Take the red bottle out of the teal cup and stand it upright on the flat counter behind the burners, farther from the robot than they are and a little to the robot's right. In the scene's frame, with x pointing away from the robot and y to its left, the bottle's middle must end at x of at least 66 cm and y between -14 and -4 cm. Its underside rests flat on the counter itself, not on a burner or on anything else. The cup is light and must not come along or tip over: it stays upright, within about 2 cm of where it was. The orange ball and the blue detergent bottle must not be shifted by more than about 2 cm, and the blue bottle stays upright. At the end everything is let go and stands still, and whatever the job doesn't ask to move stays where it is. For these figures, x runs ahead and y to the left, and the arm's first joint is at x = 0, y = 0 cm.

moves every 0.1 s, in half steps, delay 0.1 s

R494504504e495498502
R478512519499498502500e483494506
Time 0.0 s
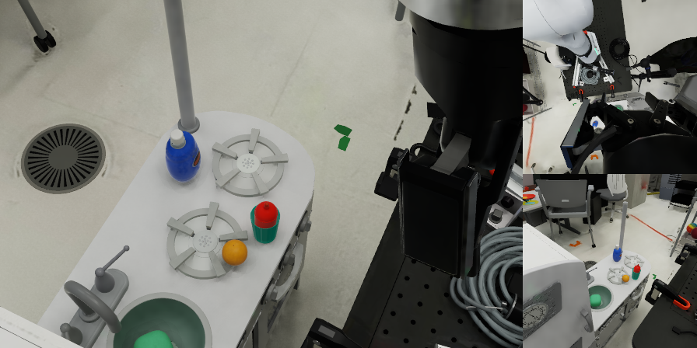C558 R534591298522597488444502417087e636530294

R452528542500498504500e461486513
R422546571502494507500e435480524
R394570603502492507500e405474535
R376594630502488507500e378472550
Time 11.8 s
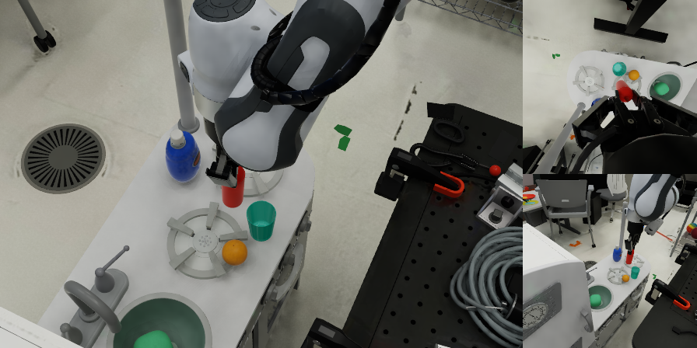C558 R489725389498600498470497405034e554573356

R442520529504558495490
R442520529504558495490
R442524529504558495490
R444526530504560495490
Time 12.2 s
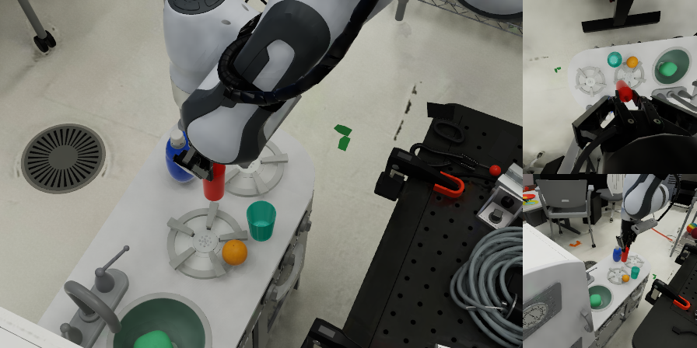C558 R481726392498600498445497417034e551577354

R443530532504560495490
R445534532504560495490
R446540531504560495490
R447546531503558497490
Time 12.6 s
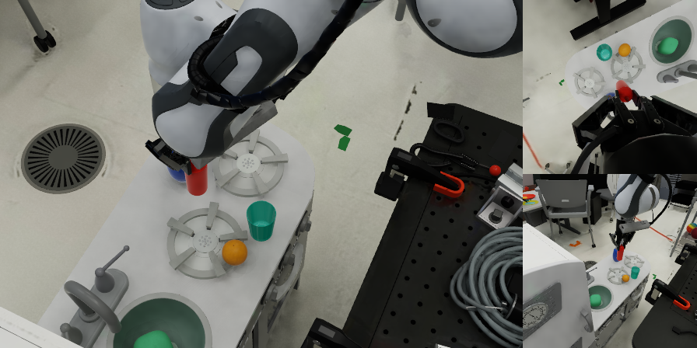C558 R474728396498600498423497436034e547584352

R454564530503550497490
R461574528504540495490
R469576525504532495490
R473564520506524496490
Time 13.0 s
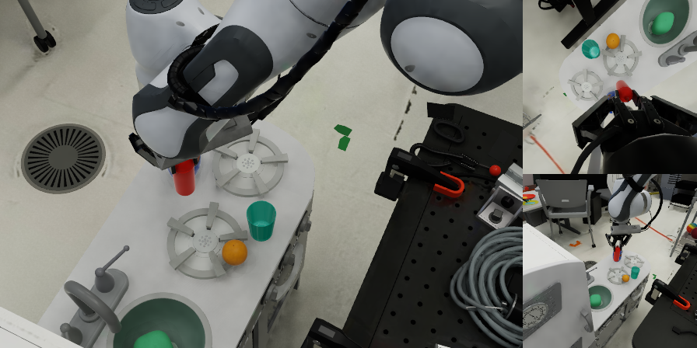C558 R469735399498600498411497455034e544593352

R479556516506516496490
R483546511506510496490
R488538508504506495490
R491534507504506495490
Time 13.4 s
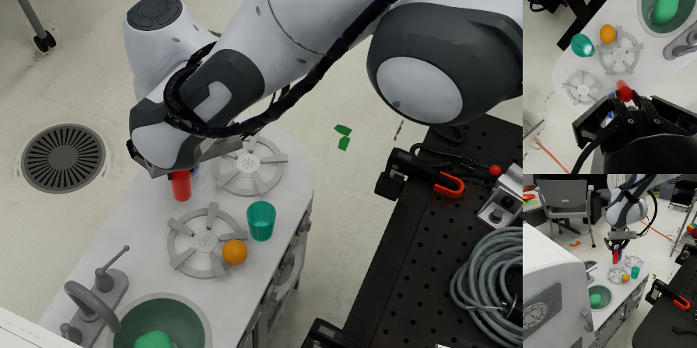C558 R467742400498600499408497461034e543602352

R493528508503504497490
R493526506503504497490
R496526505503504497490
R496524505504504495490
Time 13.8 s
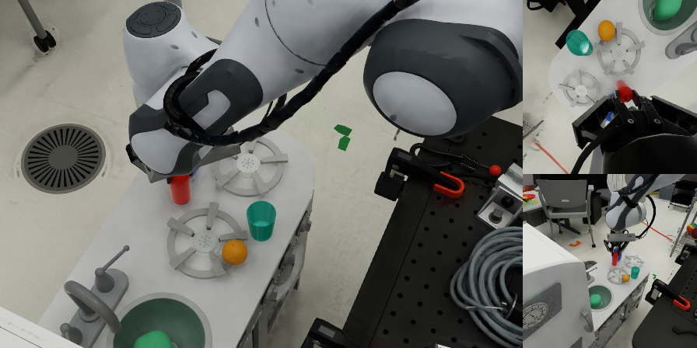C558 R466745401498600499408497461034e543606352

R498522506504504495490
R498520506504504495490
R499516504503504497490
R499512504503504497490
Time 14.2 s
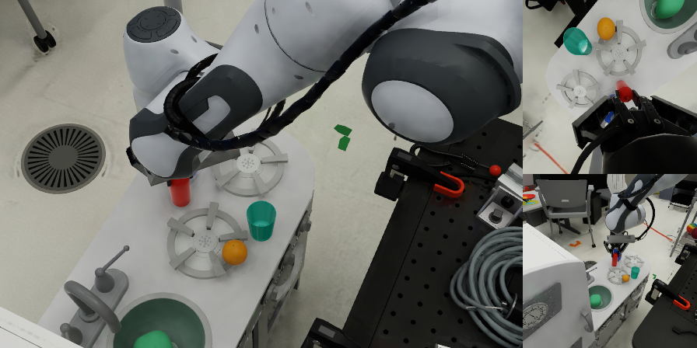C558 R466747401498600499408497461034e543608352

R499510504503504497490
R499508504503504497490
R499508504503504497490
R499508504503504497490
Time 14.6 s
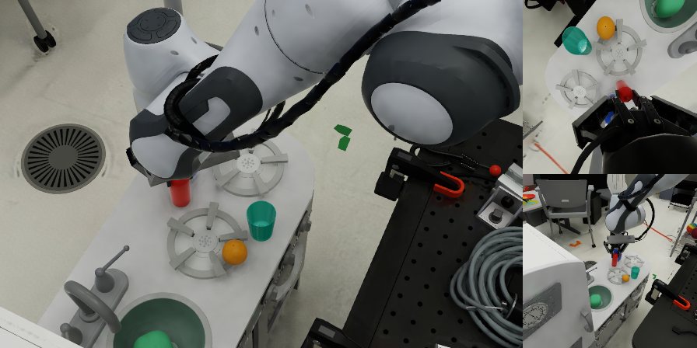C558 R466748401498600499408497461034e543609352

R499506502
hold
hold
hold
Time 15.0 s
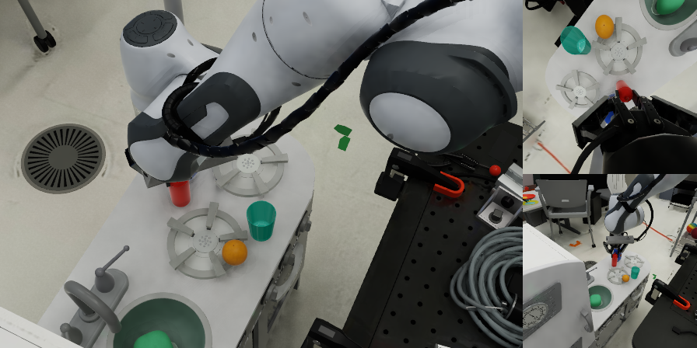C558 R465748401499600500407499462034e542610351

R502504501
hold
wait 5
R503502499500500500524
R503502499500500500524
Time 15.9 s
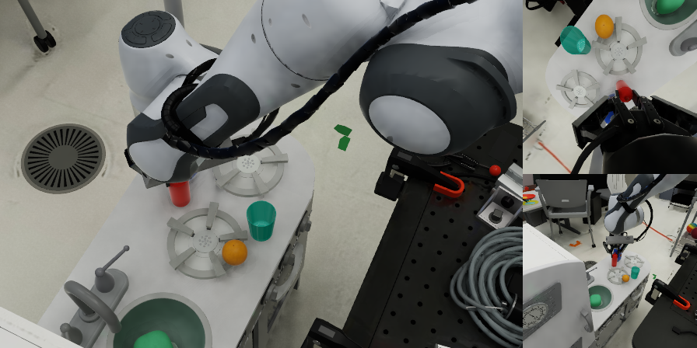C558 R465748401499600500407499463034e542610351

R503502499500500500524
R500500500500500500517
R494492504502500501509
R492486505
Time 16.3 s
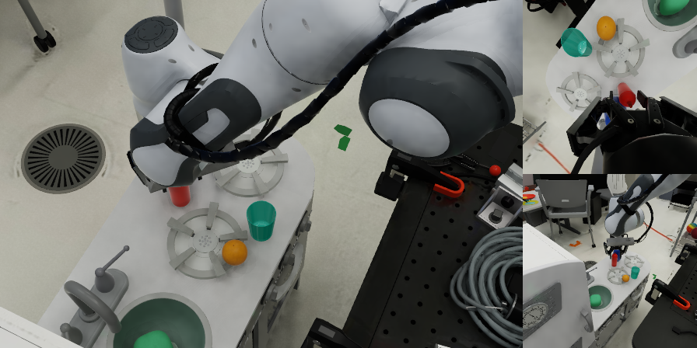C558 R467750401500600500407500463058e542611351

R493486506
R497490503
R500492500
R503494499
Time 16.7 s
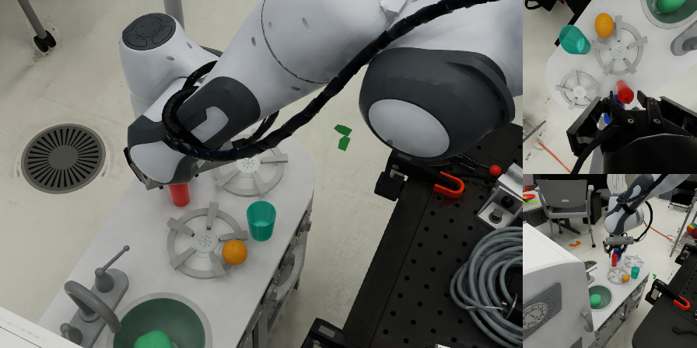C558 R465749402499600500407499463058e542611351

R503496497
R503496497
R506474496
R508454495
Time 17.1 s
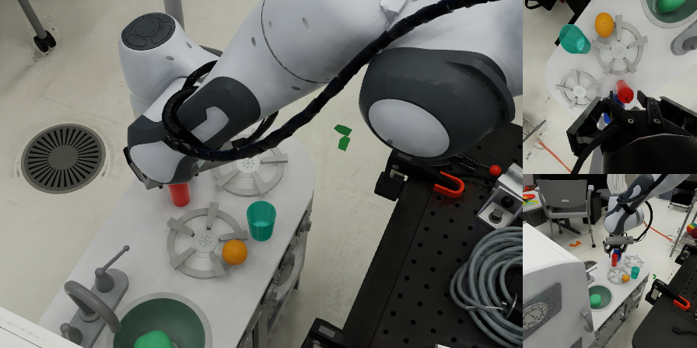C558 R465749402499600501407499463058e542610351

R511414494
R514384490
R518356487498500499530
R524338481499500497530
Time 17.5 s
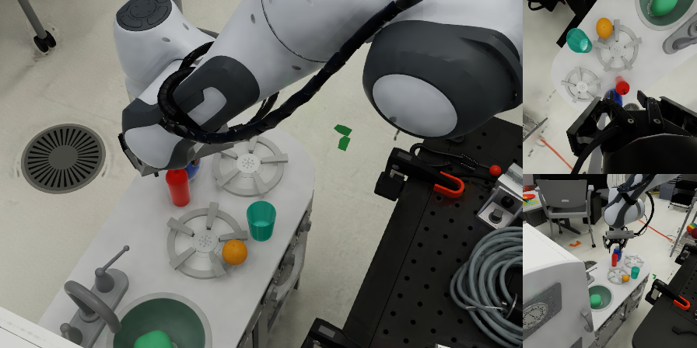C558 R464739403498600501407499463059e543602351

R529380479497500497527
R533426476496498494518
R533470476496498494509
R529498481496498494500
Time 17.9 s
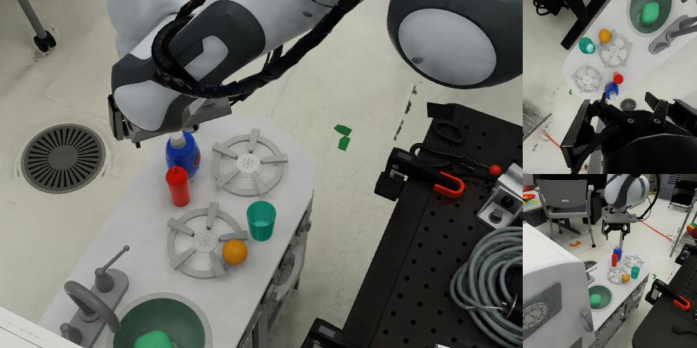C558 R464721403497600502407498463087e544586350

R521508484498498495500
R513506488
R507500494
R501494498
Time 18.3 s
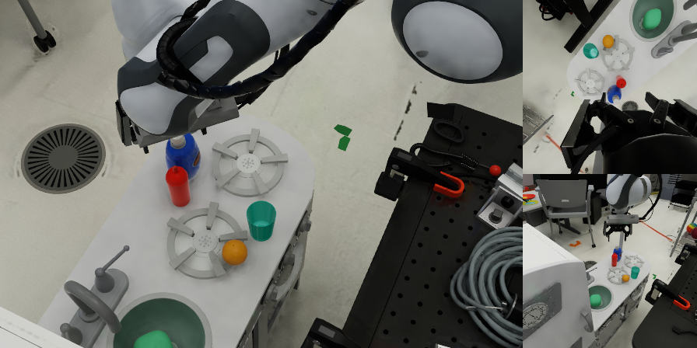C558 R467722400499600500407499463088e545585349

R499492502
R499494502
hold
hold
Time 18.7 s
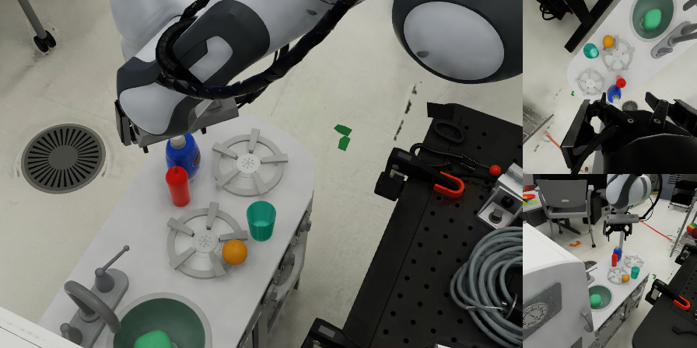C558 R467721401499600501407500463088e545584349

hold
hold
hold
hold
hold
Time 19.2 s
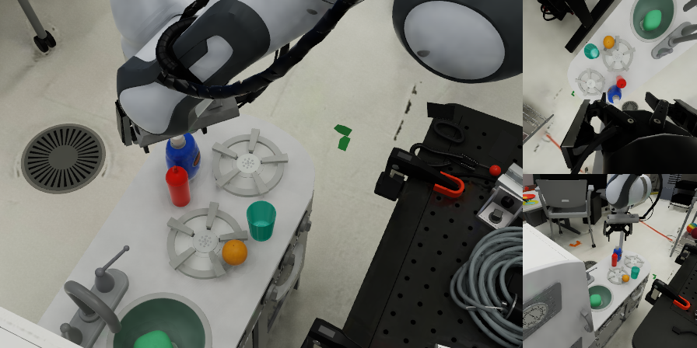C558 R467721400500600501407500463088e545584349

hold
hold
hold
hold
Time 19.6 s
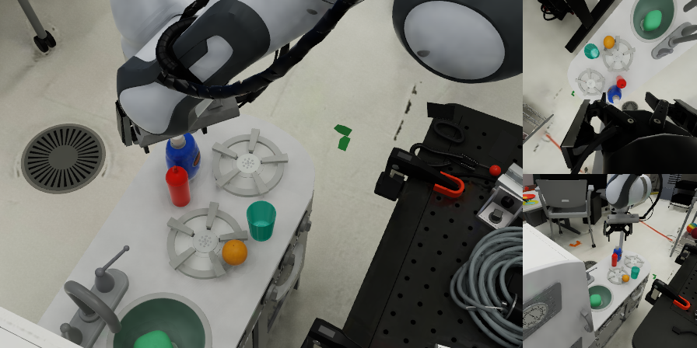C558 R467721400500600501407500462088e545584349

hold
hold
hold
hold
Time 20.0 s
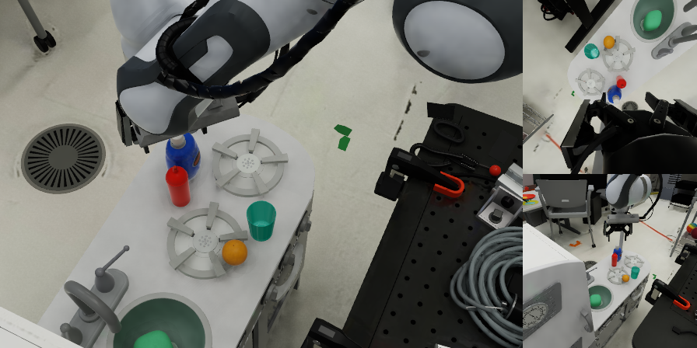C558 R467721400500600501407500462088e545584349

hold
hold
hold
hold
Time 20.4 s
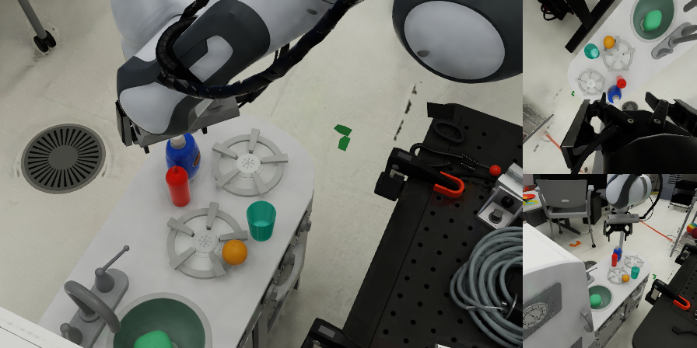C558 R467721400500600501407500462088e545584349

done
